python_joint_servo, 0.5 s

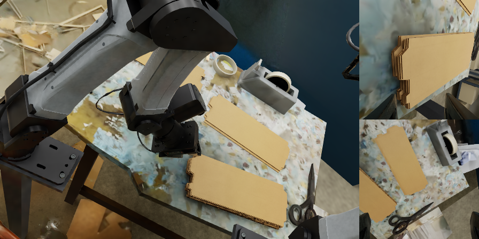R joints 3 96 106 -80 -3 -55, 358 -242 417, 33 8 -94, 81 -53 25, 93. L joints -52 120 26 49 15 -71, 188 -45 92, 22 -70 -68, 12 -67 73, 44. Camera -211 135 726, 59 -16 -79, 28 -88 39
right.servo_j([0.052, 1.671, 1.845, -1.402, -0.059, -0.966])
right.gripper.move(0.093)
left.servo_j([-0.915, 2.097, 0.458, 0.861, 0.258, -1.237])
left.gripper.move(0.044)

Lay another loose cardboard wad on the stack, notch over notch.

right.servo_j([0.247, 2.058, 1.930, -1.208, 0.044, -0.425])
right.gripper.move(0.068)
left.servo_j([-0.578, 2.163, 0.844, 0.202, 0.177, -1.029])
